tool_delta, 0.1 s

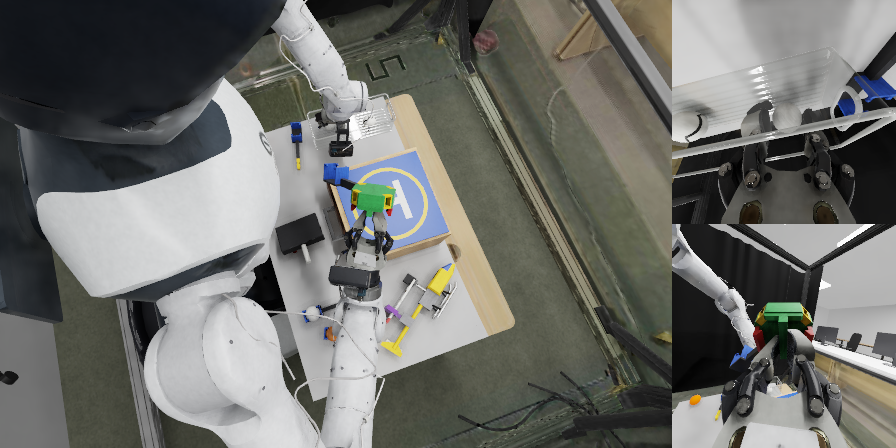R 66 661 209, 7 -59 80, 97 -14 -19, 10. L -23 1040 610, -18 95 24, -98 -16 -11, 40. Camera 1072, 0 96 27, 100 0 0

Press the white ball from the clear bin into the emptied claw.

R473492484501496494490 L490503470501500500460
